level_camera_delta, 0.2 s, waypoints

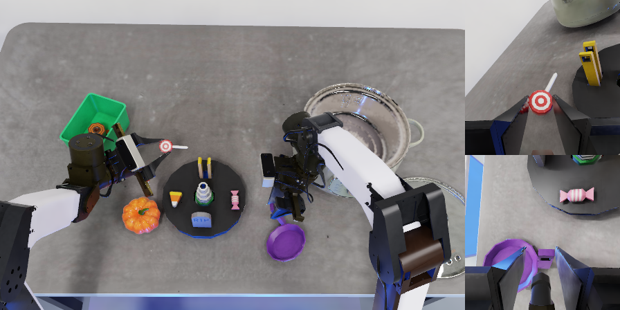R 99 833 330, -38 88 -29, -5 29 96, 35. L -145 809 462, 71 36 61, 43 47 -77, 29. Camera 904, 1 88 48, 100 -1 0

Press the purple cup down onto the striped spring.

R496505499501501500501 L500500500500500500471
